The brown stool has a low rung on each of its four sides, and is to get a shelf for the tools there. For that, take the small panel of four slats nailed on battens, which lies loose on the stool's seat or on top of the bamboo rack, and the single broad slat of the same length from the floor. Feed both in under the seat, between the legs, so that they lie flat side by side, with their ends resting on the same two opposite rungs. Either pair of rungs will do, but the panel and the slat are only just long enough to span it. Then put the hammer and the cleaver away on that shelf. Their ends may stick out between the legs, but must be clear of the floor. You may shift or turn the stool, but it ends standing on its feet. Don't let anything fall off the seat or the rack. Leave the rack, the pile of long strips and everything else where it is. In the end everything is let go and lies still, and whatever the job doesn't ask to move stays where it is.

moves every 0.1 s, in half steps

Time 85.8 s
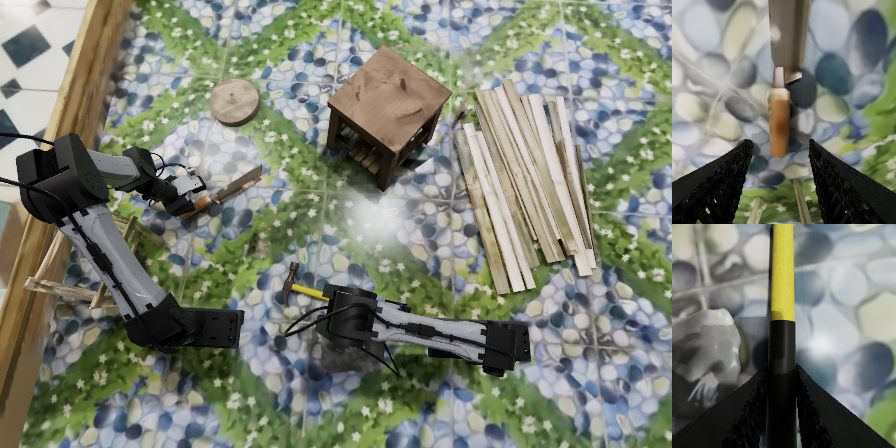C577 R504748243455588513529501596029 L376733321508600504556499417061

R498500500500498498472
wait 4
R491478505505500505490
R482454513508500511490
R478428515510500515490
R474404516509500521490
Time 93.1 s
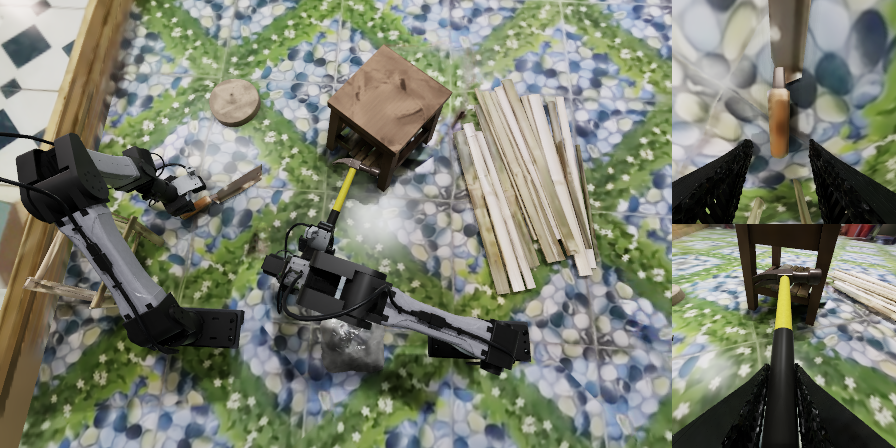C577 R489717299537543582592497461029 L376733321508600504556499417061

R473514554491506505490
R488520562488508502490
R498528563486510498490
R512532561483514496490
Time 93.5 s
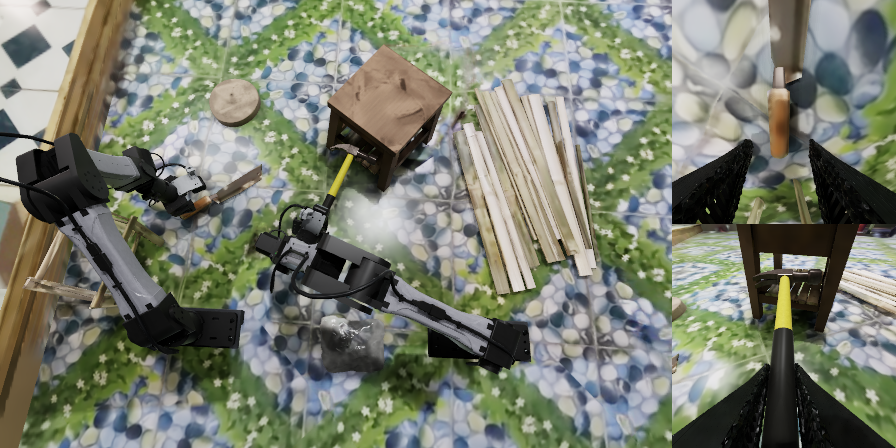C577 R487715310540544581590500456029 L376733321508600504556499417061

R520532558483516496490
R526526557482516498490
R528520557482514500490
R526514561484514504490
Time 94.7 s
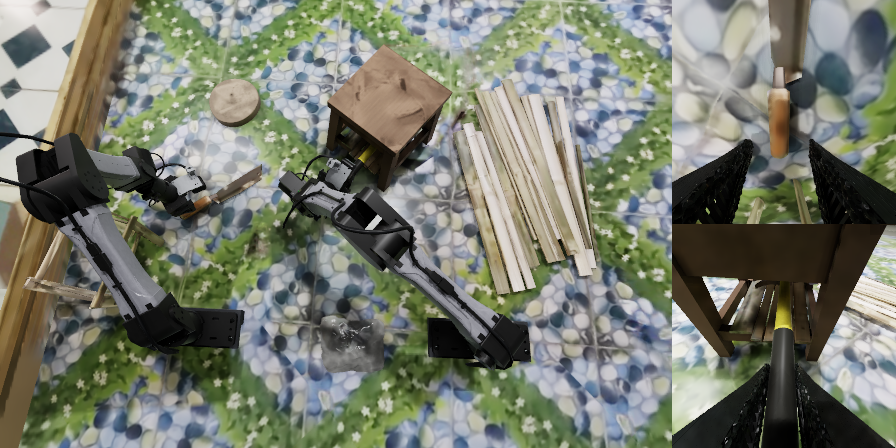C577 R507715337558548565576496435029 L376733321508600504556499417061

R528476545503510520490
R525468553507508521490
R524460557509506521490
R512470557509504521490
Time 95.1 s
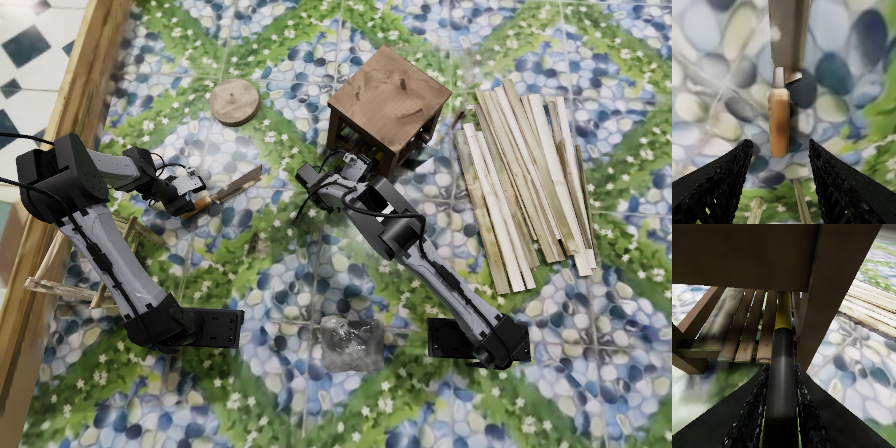C577 R519717340563548560572492431029 L376733321508600504556499417061

R499482555509502521490
R486490548509500521490
R477492537509498521490
R470502530507496521490
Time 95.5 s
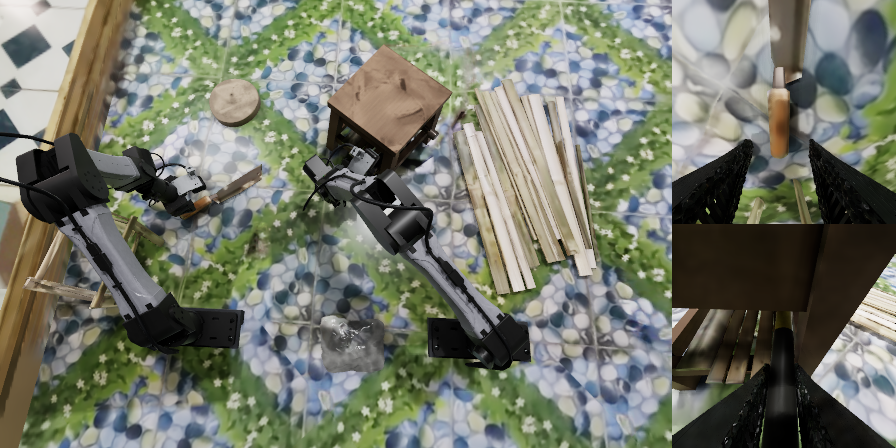C577 R523717344564548559571492430029 L376733321508600504556499417061

R467510527507496521490
R469516524505496522490
R473522524505498522490
R475524522505498520490
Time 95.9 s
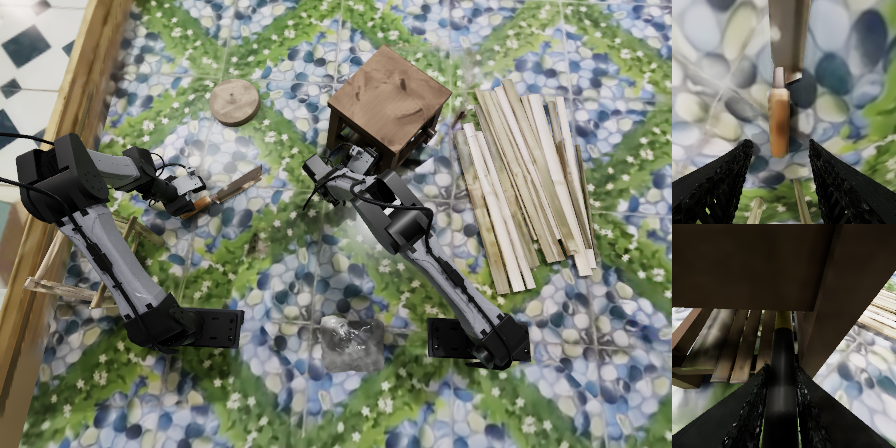C577 R522717345563549560572493430029 L376733321508600504556499417061

R478528519503498520490
R480534517499500520490
R478532515499500520490
R476528517499500520490
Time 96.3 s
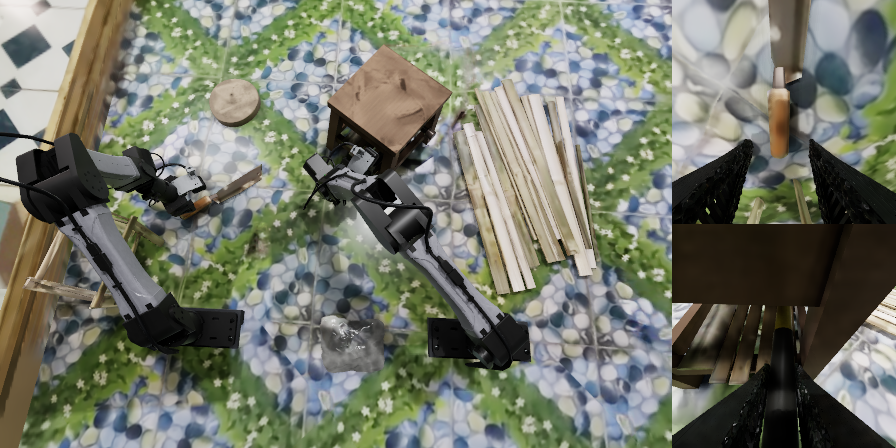C577 R522718345563550560571494430029 L376733321508600504556499417061

R476522517499500522490
R476518515501500520490
R480516513500500518490
R480516513500500518490
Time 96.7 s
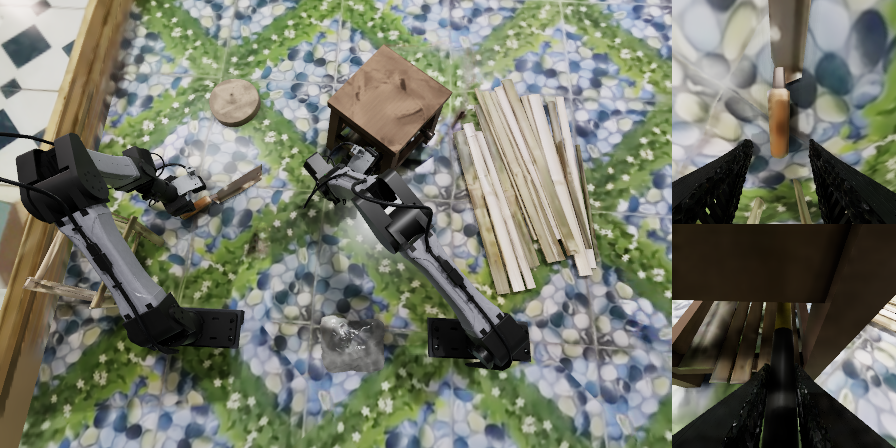C577 R522719346562552559572495430029 L376733321508600504556499417061

R480516513500500518490
R480514513502500518490
R481514511502500516490
R485516506502500512490
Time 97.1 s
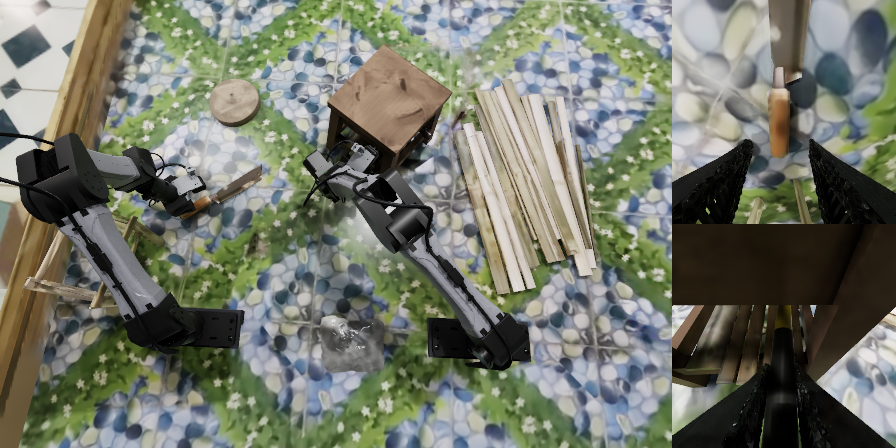C577 R521719347560554559571498430029 L376733321508600504556499417061

R488516504499498510490
R490516499499498508490
R494514497497498505490
R495514495494498503490
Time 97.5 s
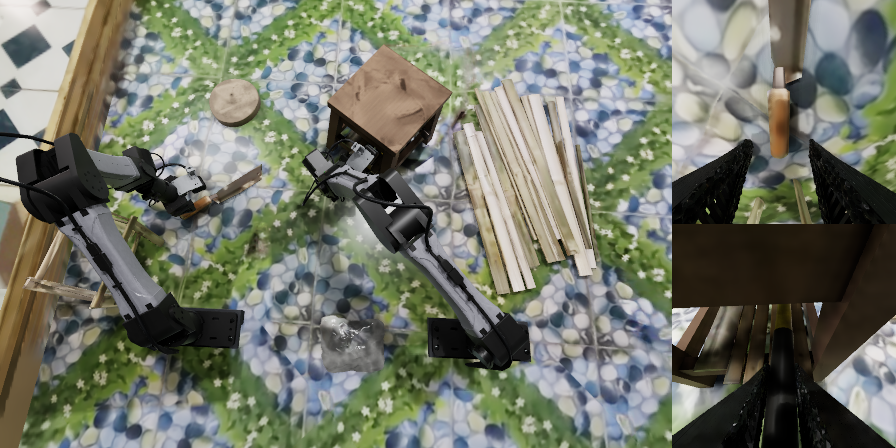C577 R520719348559554560571501430029 L376733321508600504556499417061

R497512494494498501490
R497512494494498501490
R497512494494498501490
R497512494
R497512494494498501490
R499512494
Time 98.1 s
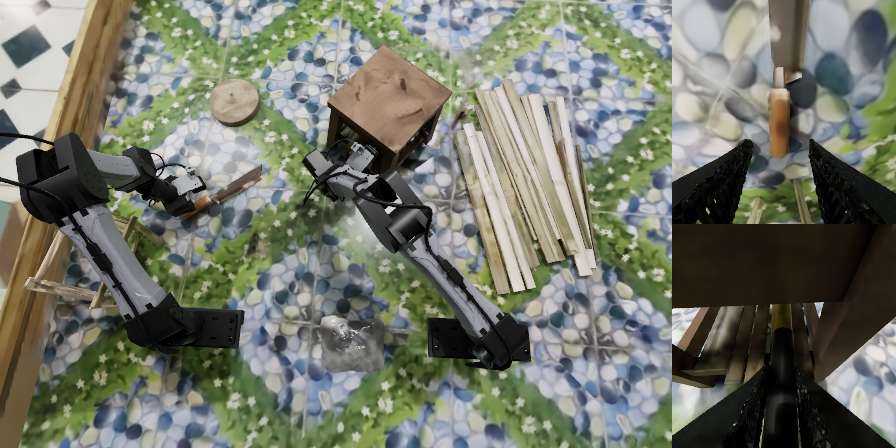C577 R519719348559554560571501430029 L376733321508600504556499417061

R499512494
R499504496496498501522 L507514509500498502500
R500498500498500500522 L513528520503496504500
R492492483496500501520 L527544533
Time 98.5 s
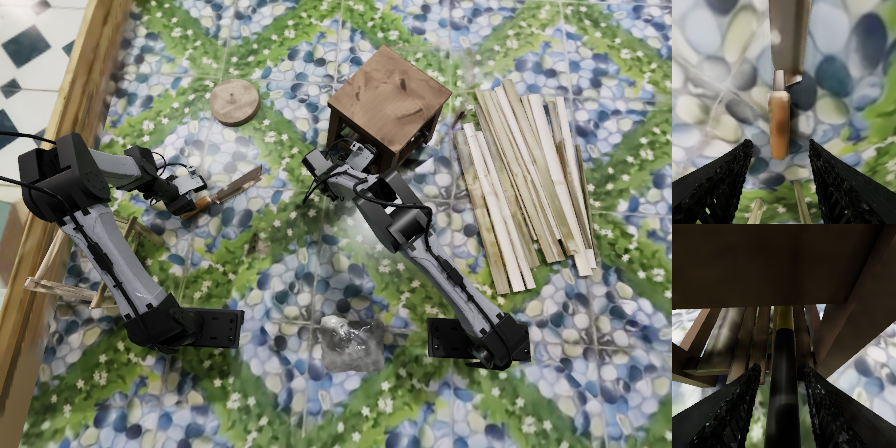C577 R519719349558554561571501430048 L377733322508600504556499417061

R483486464494500499500 L536560542503498506500
R470478442494502499500 L526566527
R457466425494502499500 L510566513502496502500
R458460431 L492554503
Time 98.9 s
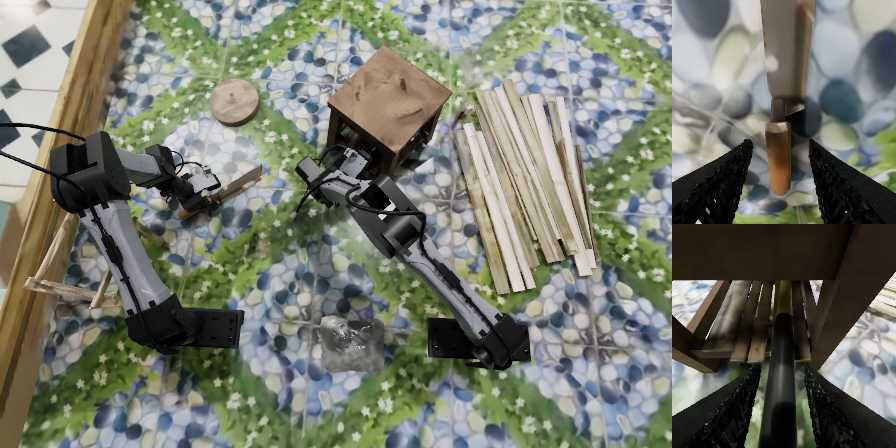C577 R514720342558555560573498432049 L384742326508600504554499416061

R458440441499500506500 L488544504503496504500
R457420453502498512500 L488536504
R450406456504494516500 L489536506
R458416471506496515500 L488532504
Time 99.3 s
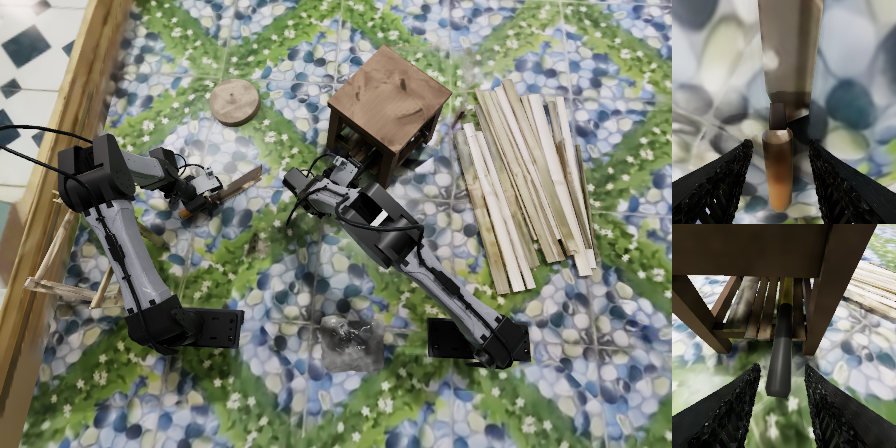C577 R508714335555556562575499434049 L384746326508600504555499416061

R464428455504488516500 L490526501
R473438437500480514500 L490518499
R482448440500480514500 L490516501
R480444444500472516500 L490516501
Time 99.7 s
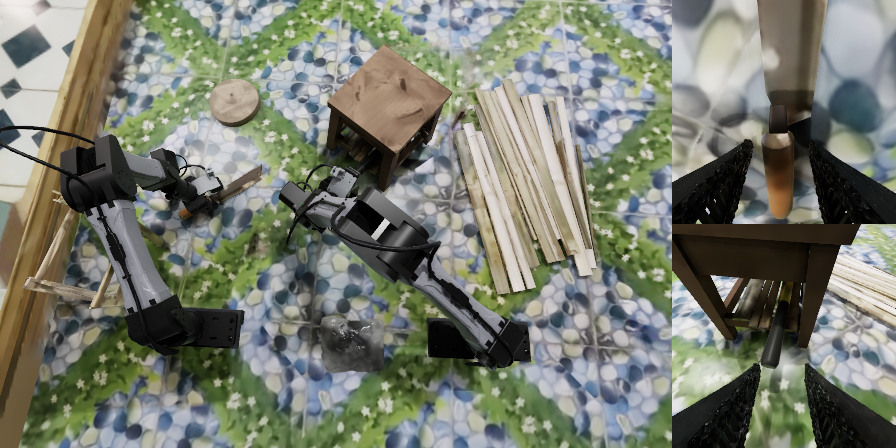C577 R505707326549558566581498441049 L383747327508600505555500416061

R484446444500468516500 L490514499
R494454452500472512500 L492510497
R496460454500470514500 L492504499
R501464447500466514500 L496500501
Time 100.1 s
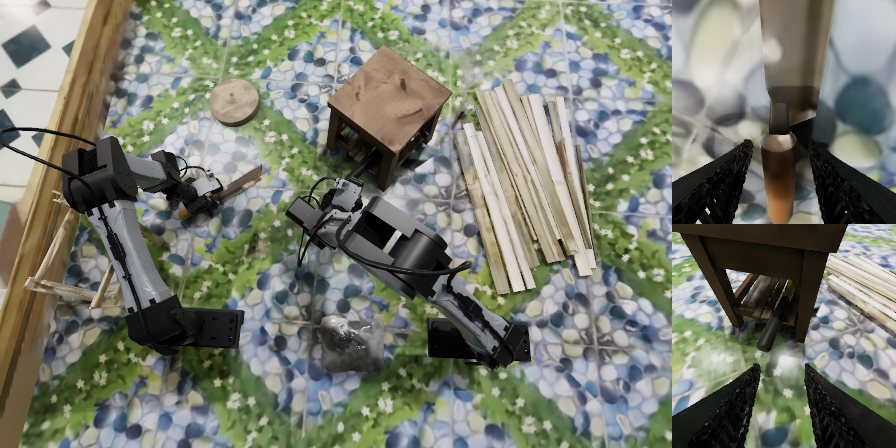C577 R508703316536560571590498456049 L382749326507600505556501417061

R511466446498468512500
R509466446500464512500
R507466451500464514500
R513470448500466512500
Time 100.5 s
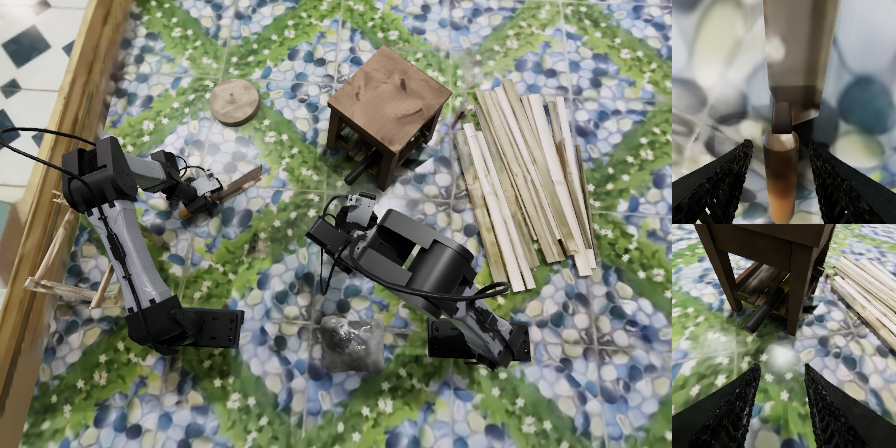C577 R515702305526563573596494471049 L382749327506600506556501417061

R500472468502476514500
R493474477502478516500 L502500500498500498460
R497474478502482514500 L502500500498500498460
R504476473502482512500 L502500500498500498460
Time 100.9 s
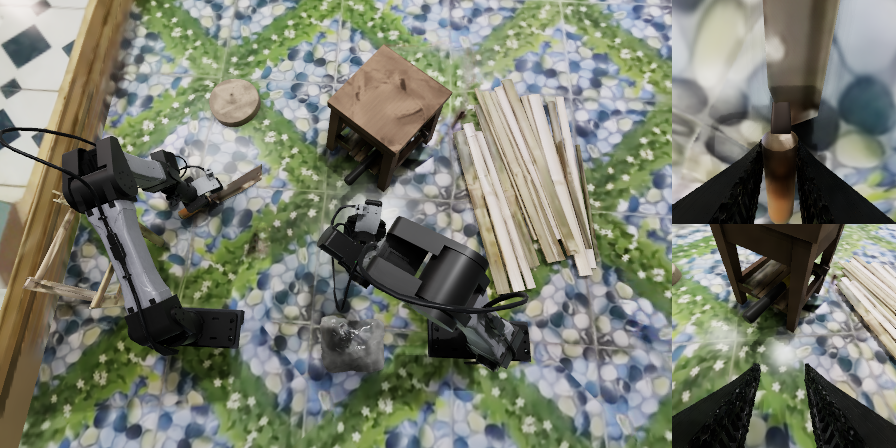C577 R518701301518564575598494481049 L382749327506600506556501417032

R503476475502484512500 L502500498498500498470
R499478480502486512500 L502500498498500498470
R498478482502488512500 L502500498498500498470
R496478484502490512500
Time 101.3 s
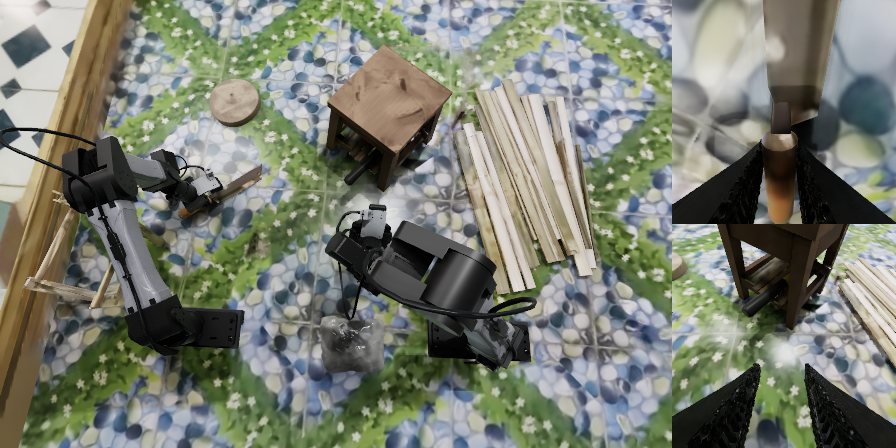C577 R520701298514565575599493487049 L382749327506600505556501417032

R498478482500490512500
R500480482500490512500 L504500497
R500480484500492512500 L503500495
R496480488502494512500 L503500495
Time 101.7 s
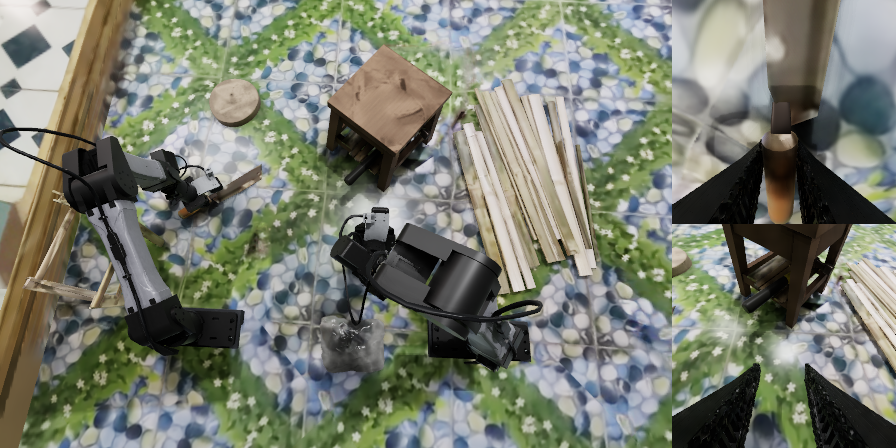C577 R521701296511565575599493491049 L382749327506600505556501417032

R491480493502496512500 L503500495
R491480493502498512500 L503500495
R491480493502498512500 L503500495
R491480493502498512500 L504500497
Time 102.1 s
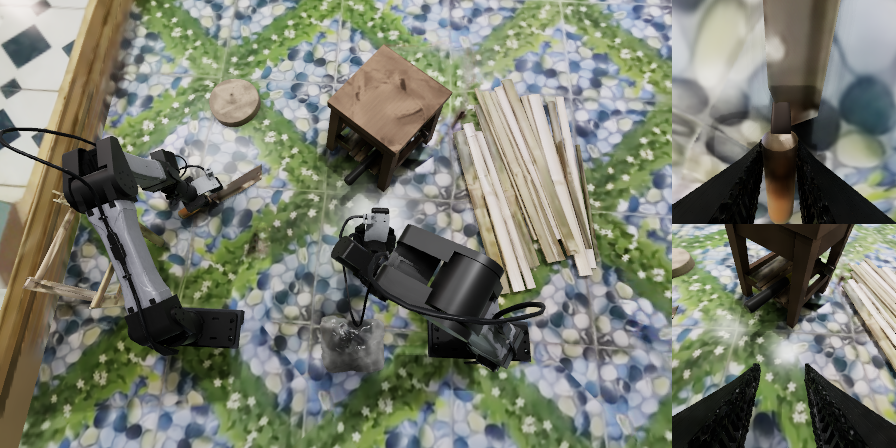C577 R521700295509565575600494492049 L382749327506600505556501417032

R493484495501500510500 L504500497
R495492497501500508500 L503500495
L501500496
L501500496
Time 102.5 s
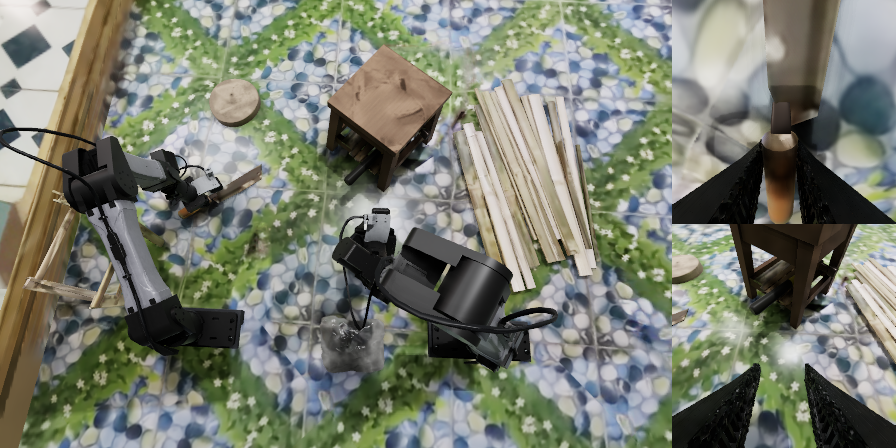C577 R520698295507565576600497493049 L382749327506600505556501417032

L504500497
hold
L502500498
hold
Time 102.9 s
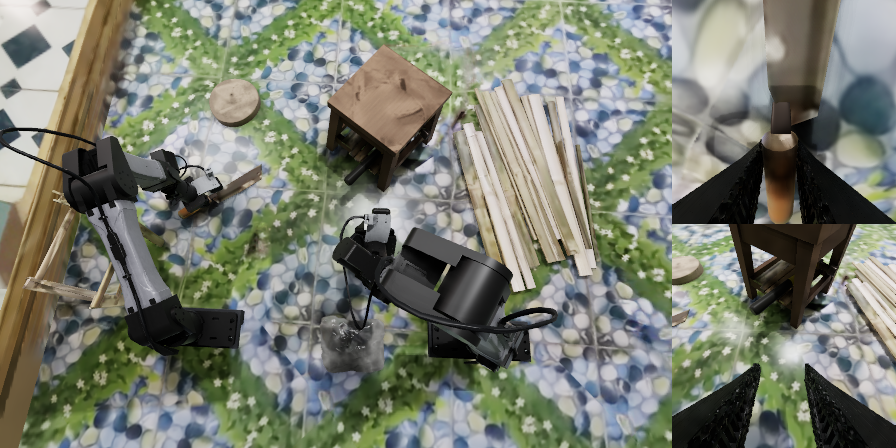C577 R520698295506565576600498493049 L382749327506600505556501417032

hold
hold
hold
hold
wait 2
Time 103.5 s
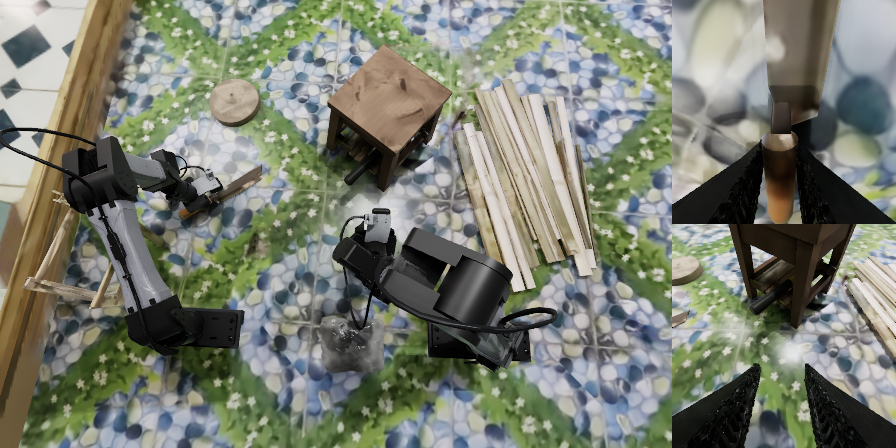C577 R520698295506565576600499493049 L382749326507600504557500418032

hold
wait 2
L497468505
L497436506502498502490
L524428513504494501490
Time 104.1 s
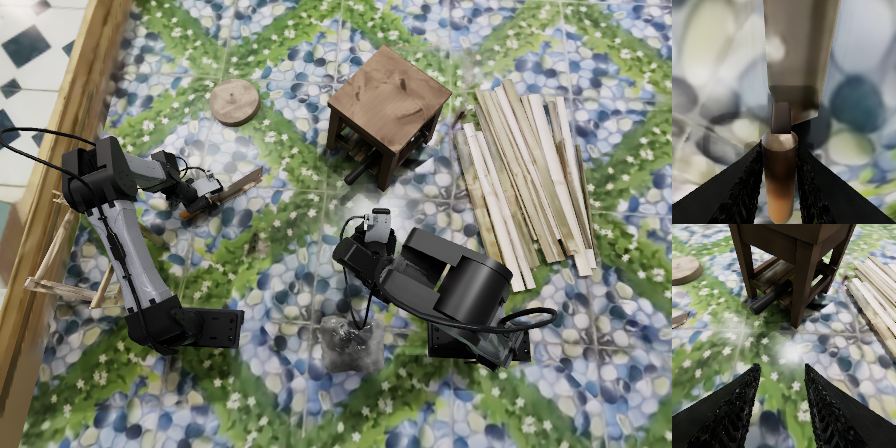C577 R520698295506565576600499493049 L384748323508600502557497418032

L548420526508492503490
L552420555517488508490
L567434563519488507490
L571448563521486507490
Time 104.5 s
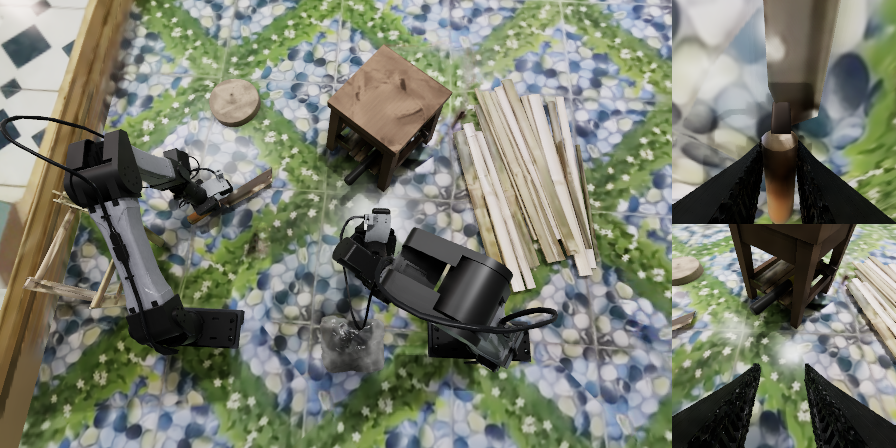C577 R520698295506565576600499493049 L393743321509600497558493419032

L570462557521484507490
L550464556523484507490
L546462558525484507490
L547460560525484507490
